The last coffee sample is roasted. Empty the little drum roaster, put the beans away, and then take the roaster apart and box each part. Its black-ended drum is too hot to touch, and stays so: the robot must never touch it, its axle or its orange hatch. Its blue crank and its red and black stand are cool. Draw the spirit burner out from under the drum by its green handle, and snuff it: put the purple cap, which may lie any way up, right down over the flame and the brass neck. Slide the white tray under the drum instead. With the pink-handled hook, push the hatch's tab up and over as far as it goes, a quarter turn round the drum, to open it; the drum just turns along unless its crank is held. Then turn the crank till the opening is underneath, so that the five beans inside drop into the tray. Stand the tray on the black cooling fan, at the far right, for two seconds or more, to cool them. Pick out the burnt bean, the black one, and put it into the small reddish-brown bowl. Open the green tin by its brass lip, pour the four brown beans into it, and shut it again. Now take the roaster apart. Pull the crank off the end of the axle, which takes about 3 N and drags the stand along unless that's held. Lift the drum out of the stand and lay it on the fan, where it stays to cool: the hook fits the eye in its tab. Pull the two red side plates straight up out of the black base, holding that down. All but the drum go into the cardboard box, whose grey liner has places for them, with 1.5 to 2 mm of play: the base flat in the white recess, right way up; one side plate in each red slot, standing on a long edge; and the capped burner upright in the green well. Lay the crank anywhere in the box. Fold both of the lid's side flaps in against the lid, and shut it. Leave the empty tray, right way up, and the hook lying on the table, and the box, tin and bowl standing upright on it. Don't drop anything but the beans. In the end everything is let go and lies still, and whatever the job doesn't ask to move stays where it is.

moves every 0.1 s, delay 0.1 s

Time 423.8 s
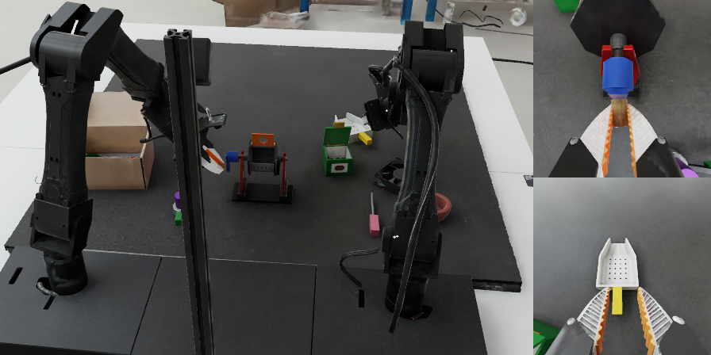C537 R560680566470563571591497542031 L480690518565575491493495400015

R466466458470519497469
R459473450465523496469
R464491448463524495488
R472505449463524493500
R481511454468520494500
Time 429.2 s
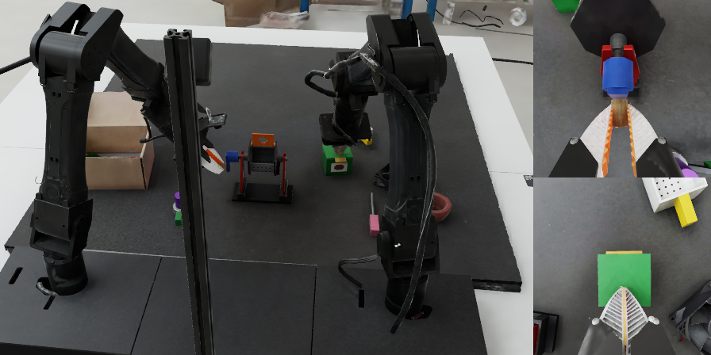C537 R538690538492591540599504512000 L480690518565575491493495400015

R505450482503490505500
R501456481512480508500
R498471478518472509500
R492490469522465511500
R484492472527459513500
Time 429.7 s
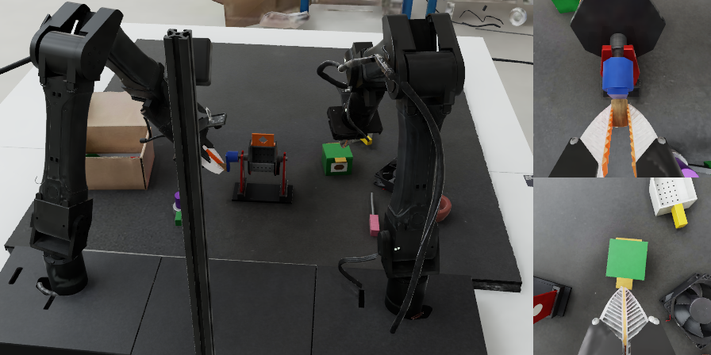C537 R539683527477587544595510530000 L480690518565575491493495400015

R475488477531456515500
R469483483535454516500
R461486489535454517500
R458492490534455518500
R449488501534456517500
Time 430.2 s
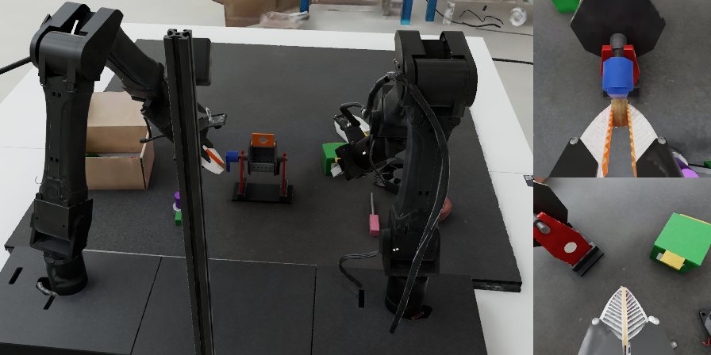C537 R530688513440567543567513573000 L480690518565575491493495400015

R444485507533457517500
R448482511529463515500
R453482513525469514500
R471492512516480508500
R484504507508489503500
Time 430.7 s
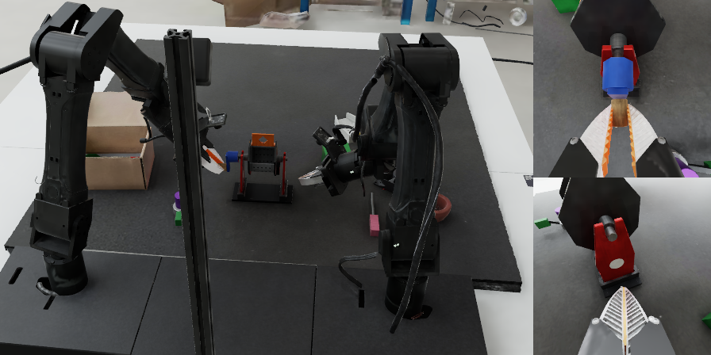C537 R515692513417549528534504594000 L480690518565575491493495400015

R492503504505494501500
R494496505505496501500
R496490508506497502500
R497489508506497502500
R497490507505497502500
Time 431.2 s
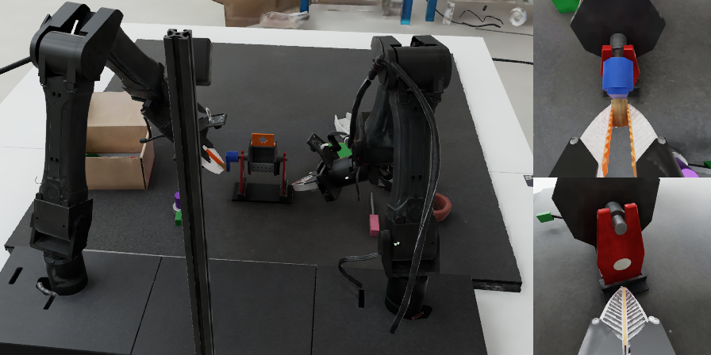C537 R513695512417550525531504595000 L480690518565575491493495400015

R497490507505497502500
R497491506504497502500
R497492503503498502500
R498495500
R499497499
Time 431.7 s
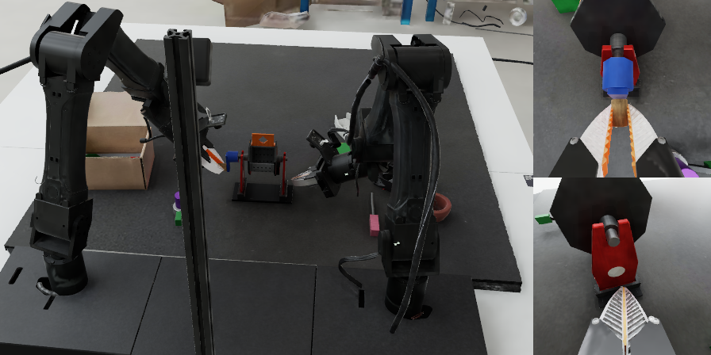C537 R513694514416548526530500596000 L480690518565575491493495400015

R499497499
hold
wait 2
R500504503500501499500
R499509506500503499500
R498515507500503498500
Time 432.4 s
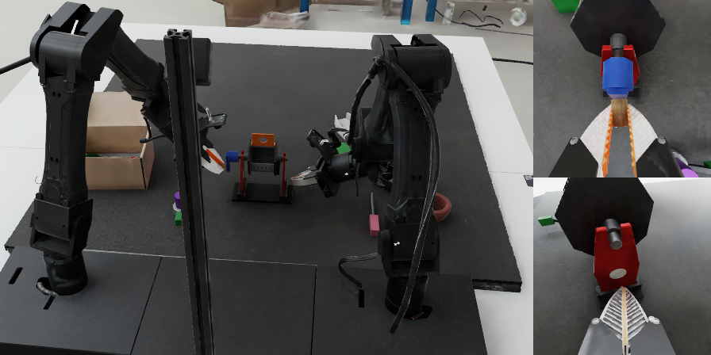C537 R512693514415547526529499596000 L480690518565575491493495400015

R497521507500504498500
R500526502497504497500
R503527498495505496500
R506528492491505495500
R507530486488505494500
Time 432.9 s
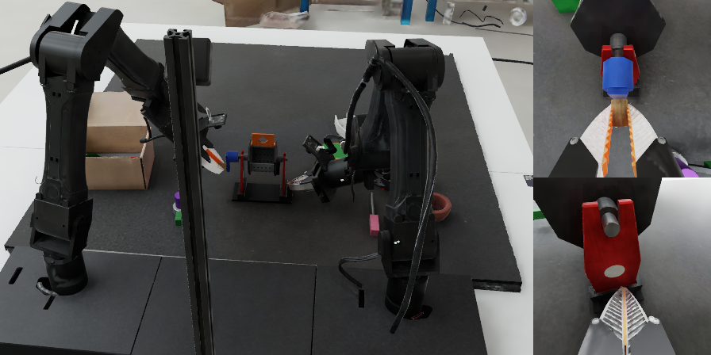C537 R511698515416547527529498596000 L480690518565575491493495400015

R505524489491504495500
R503518493494502497500
R502516493494502497500
R502516493494502497500
R503516493494502497500
R503516493494502497500
R503516493494502497500
R503516493494502497500
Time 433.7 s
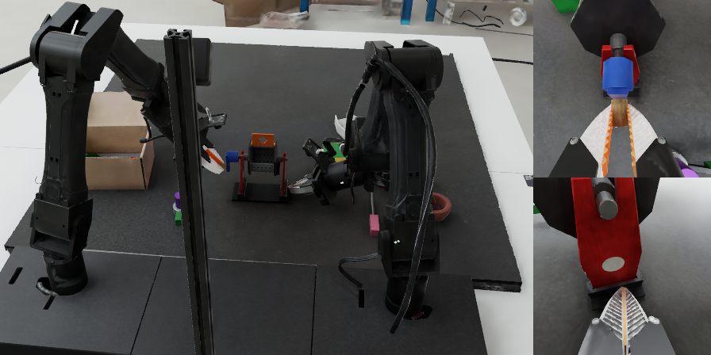C537 R511699515416548527530498596000 L480690518565575491493495400015

R503516493494502497500
R503514493494502497500
R504514492493503496500 L491500499
R504514492493503496500 L482500499498500500490
R504514492493503496500 L479499497
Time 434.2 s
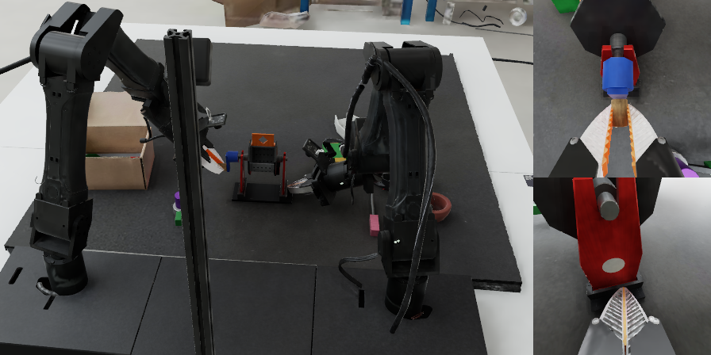C537 R511699515416547527529498596000 L479690518565575492493495400015

R504514492493503496500 L477499495497500499490
R504514492493503496500 L478499494497500499490
R504514492493503496500 L478499493496500500490
R504514492493503496500 L482499495498500501490
R504514492493503496500 L487499498500500501490
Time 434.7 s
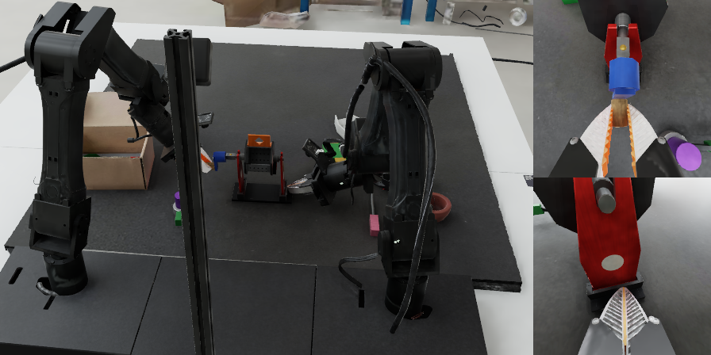C537 R511699515416547527529498596000 L472691519565575492494495400015

R504514492493503496500 L492498498
R504514492493503496500 L494498497
R504514492493503496500 L494498497
R504514492493503496500 L494498497
R504514492494503496500 L494498497
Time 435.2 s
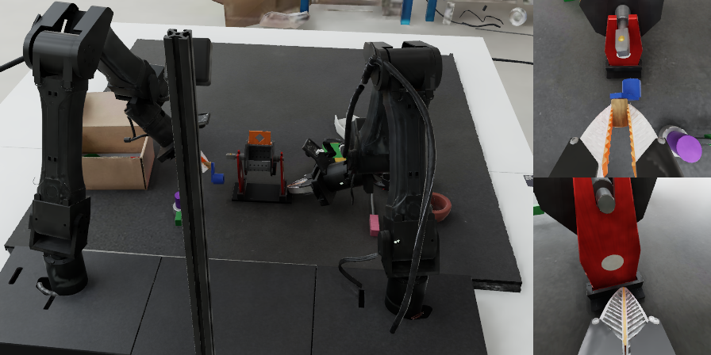C537 R511699515416547527529498596000 L471691519565575492493496400015

R504514492494503496500 L494498497
R504514492494503496500 L495498497
R504514492494502496500 L497497497
R504514492494502496500 L499497497
R504514492494502496500 L500497499
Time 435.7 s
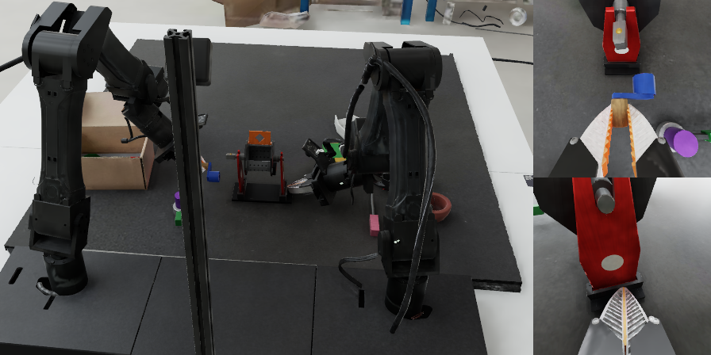C537 R511699515416547527529498596000 L470691519565576492494494400015

R504514492494502496500 L500498500
R504514492494502496500
R504514492494502496500
R504514492494502496500
R504514492494502496500
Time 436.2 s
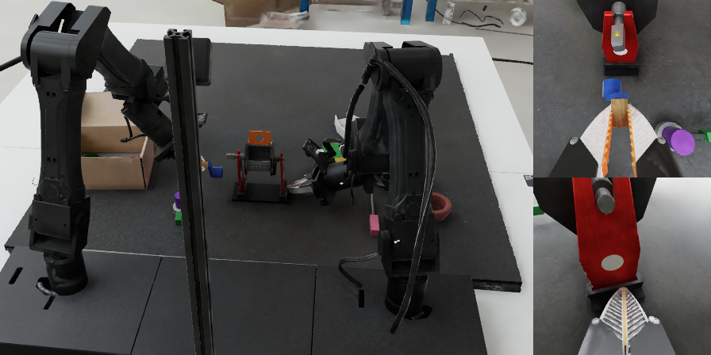C537 R511699515416547527529498596000 L470690518565576492494495400015

R504514492494502496500
R504514492494502496500
R504514492494502496500
R504514492494502496500
R504514492494502496500
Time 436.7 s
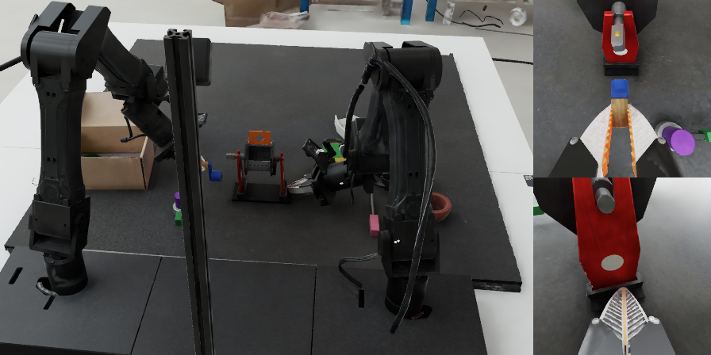C537 R511699515416547527529498596000 L470690518565576492494495400015

R504514492494502496500
R504514492494502496500
R504514492494502496500
R504514492494502496500
R504498496498501498500 L496493499501498499490
R505482499501500501500 L491486497501497497490
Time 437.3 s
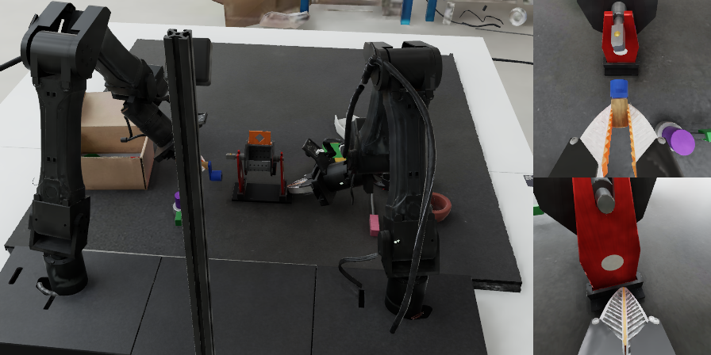C537 R511699515416547527529498596000 L470690518565576492494495400015

R507470503504499502500 L479477491500493495490
R510459507506499502500 L470470486499490493490
R515453501505501502500 L460470473498485489490
R519451495503503501500 L456471464497482485490
R530458493499517499538 L456487458500479482490
